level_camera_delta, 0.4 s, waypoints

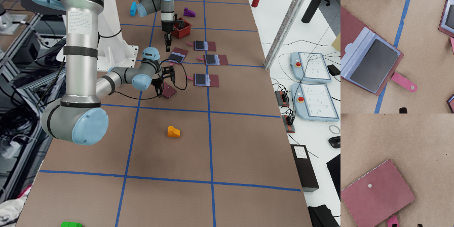R -48 957 831, 10 99 10, 16 8 -98, 31. L -4 902 1149, 2 91 -41, 18 -41 -90, 0. Camera 1001, 1 81 59, 100 -1 0

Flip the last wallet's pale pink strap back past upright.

R492509492503510499501 L503498516503497501499
